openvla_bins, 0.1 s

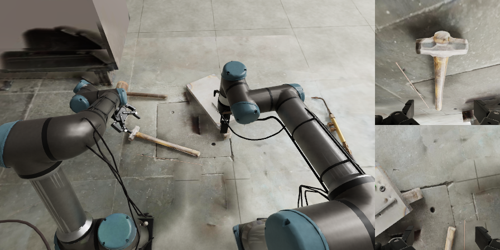R 153 -5 968, 2 53 85, -17 84 -52, 88. L -260 3 1147, 72 56 40, 34 -80 50, 88. Camera 1075, -2 -53 -84

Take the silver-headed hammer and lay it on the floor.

done
